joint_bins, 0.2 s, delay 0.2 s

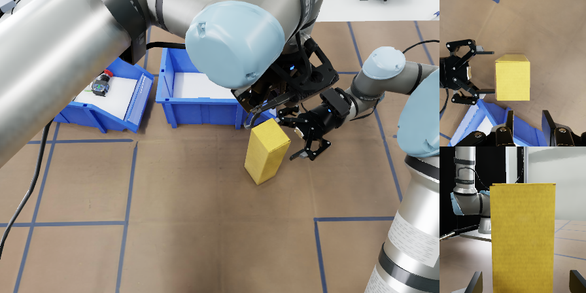R joints 77 -45 86 -40 -44 180, 474 -150 119, -50 86 1, 86 50 0, 88. L joints -124 -109 -72 -88 91 117, 460 -86 308, 1 -1 -100, -49 87 -1, 34. Camera 152 2 771, 44 -1 -90, -2 -100 0

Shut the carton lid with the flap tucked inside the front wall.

127 128 127 129 127 128 255 128 128 128 128 128 128 98
